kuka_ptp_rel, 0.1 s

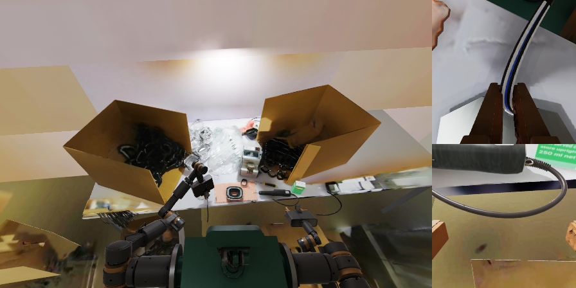R joints 76 -84 70 128 -18 -64 -158, 360 -431 50, 79 0 -61, 0 -100 0, 72. L joints -128 -109 125 -68 -29 114 100, 461 115 24, -29 -18 -94, -52 86 -1, 5. Camera -108 50 1204, 66 -1 -75, -2 -100 -1

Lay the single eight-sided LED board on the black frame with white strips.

L: PTP_REL {A1 -0.54, A2 -0.16, A3 -0.27, A4 -0.91, A5 -0.36, A6 1.19, A7 -0.60}
L: GRIP(0.9)
